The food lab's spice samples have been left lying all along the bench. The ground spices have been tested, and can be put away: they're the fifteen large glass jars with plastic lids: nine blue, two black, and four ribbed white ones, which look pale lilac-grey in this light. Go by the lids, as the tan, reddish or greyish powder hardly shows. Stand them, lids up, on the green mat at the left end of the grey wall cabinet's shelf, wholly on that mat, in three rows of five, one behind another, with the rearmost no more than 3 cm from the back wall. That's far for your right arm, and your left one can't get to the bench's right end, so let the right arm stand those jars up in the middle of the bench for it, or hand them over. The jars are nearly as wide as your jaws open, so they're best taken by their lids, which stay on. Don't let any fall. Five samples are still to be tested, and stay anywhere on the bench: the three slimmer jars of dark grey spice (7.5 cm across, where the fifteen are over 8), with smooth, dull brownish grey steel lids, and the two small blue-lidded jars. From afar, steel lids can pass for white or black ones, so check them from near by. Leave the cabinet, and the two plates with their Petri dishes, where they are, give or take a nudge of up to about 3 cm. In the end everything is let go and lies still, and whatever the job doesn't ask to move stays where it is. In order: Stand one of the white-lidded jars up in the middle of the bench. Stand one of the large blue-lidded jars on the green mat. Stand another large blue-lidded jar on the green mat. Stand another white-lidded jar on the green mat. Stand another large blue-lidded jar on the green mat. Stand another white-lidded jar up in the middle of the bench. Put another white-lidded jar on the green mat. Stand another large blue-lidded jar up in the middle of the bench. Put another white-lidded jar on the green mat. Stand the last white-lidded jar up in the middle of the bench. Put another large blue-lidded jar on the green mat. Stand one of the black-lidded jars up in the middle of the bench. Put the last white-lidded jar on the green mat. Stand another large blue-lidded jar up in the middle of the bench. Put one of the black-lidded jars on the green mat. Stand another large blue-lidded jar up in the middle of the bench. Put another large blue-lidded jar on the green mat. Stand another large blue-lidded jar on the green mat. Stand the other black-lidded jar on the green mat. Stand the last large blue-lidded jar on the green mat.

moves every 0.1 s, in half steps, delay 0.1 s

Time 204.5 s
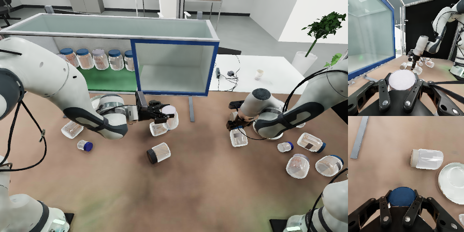C545 R600689413504595530599492512070e640547324 L502641403594514532532498405073e403543312

R490444507526500501490 L430414506507484482490
R487442511526502499490 L426412508507484482490
R481438511528502498490 L418408511507482482490
R483444513522502499490 L432418510507486484490
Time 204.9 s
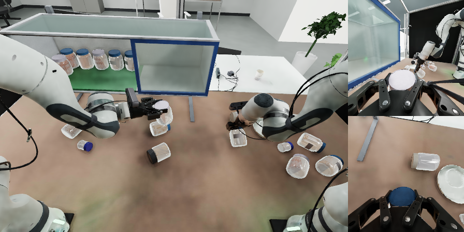C545 R598686411505592539599490511070e638545320 L493633404592509538538497408073e394540308

R477440513522502501490 L429418512507484484490
R475438515524502499490 L425418514507482484490
R471436516526502499490 L417414519507480482490
R477442517522502497490 L431426516507484484490
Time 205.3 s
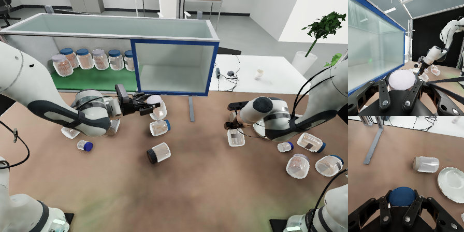C545 R594682410504589546599490511070e636544318 L484626405590504544544496410073e386537304

R469436520524504495490 L425424516507484484490
R459430520526504495490 L421424520507482484490
R445424521528504492490 L413420525507480484490
R451430523526504495490 L427428520507482486490
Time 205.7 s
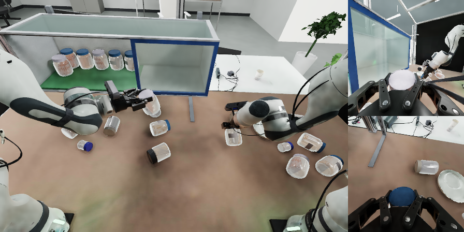C545 R588679409507585552599487508070e634542315 L474620408587500550550495413073e378536300

R443426525526504495490 L423428522507482484490
R439424527528502496490 L419428524509482481490
R430422530532502496490 L410426531509480481490
R440428529528502496490 L425434526509482483490
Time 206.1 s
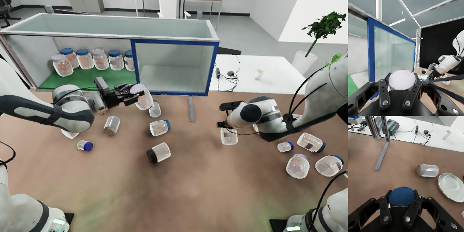C545 R581674409510580559598483506070e631542312 L464614412583495556556494417073e372536296

R435430526528502498490 L423434528509482483490e470500464
R431430526530500500490 L422436532509482481490e478500467
R423428524534500502490 L414434539511480481490
R435434524528500502490 L432440532509484481490
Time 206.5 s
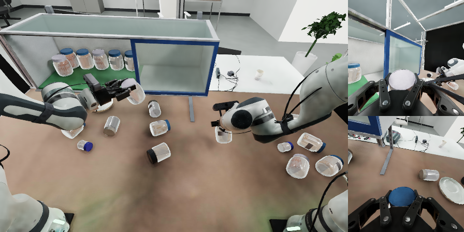C545 R572669408512573567598481504070e628541310 L453610417578492563562493422073e369536293

R433440520528498504490 L434442540507484484490
R431444520530496506490 L435442548507482484490
R429446520533496508490 L431440558507480486490
R421450514535496510490 L432442576505476490490e510498499
